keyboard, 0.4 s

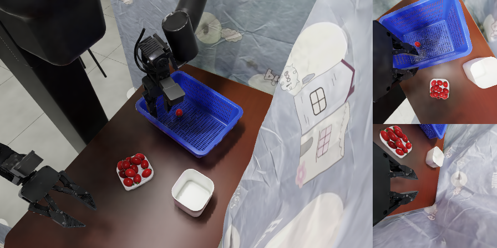R -255 619 146, 68 63 -37, -38 -12 -92, 40. L -91 655 509, -2 100 -1, -85 -2 -52, 39. Camera 803, 0 82 57, 100 0 0

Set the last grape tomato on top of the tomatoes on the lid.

R> x1 L> d44 f55 w63 e17
